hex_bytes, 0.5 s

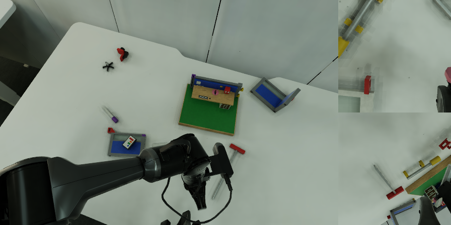R 51 605 -34, 17 67 72, -66 -46 59, 32. L 68 631 65, 13 98 -12, 20 -15 -97, 10. Camera 733, 0 92 40, 100 0 0

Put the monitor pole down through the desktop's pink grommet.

8018097FE7ED8037FDAE97E295D7C07607E95E2FFF
